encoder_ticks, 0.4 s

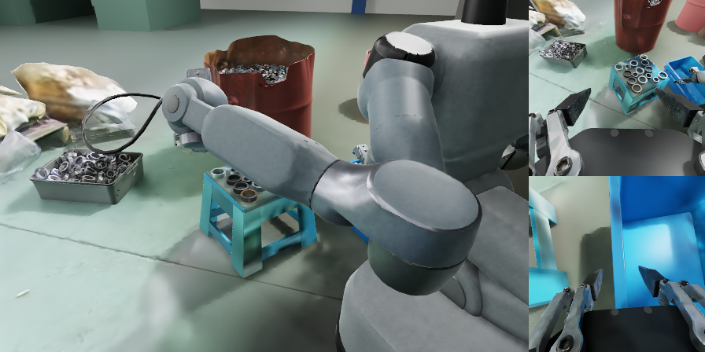R joints -55 61 -23 102 76 -21 67, 402 -119 120, 49 -7 -87, -15 -99 0, 61. L joints 134 -52 -111 -122 -53 34 51, 301 446 525, 75 -32 -57, -38 -92 2, 101. Camera -427 707 878, 75 -42 -50, -49 -87 0
1423,2740,1788,3207,2913,1807,2811,61,3576,1458,791,657,1449,2433,2634,101

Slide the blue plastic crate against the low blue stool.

1423,2743,1785,3200,2909,1810,2807,0,3576,1458,791,657,1449,2433,2634,101
